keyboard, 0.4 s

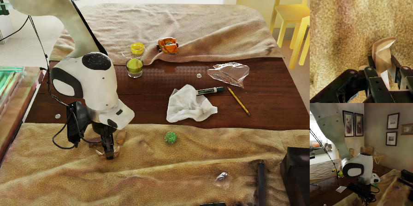R -143 810 690, 0 100 0, -22 0 98, 26. Camera 834, 0 66 75, 100 0 0

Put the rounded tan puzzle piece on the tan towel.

> d8 r22 w3 i1 z27
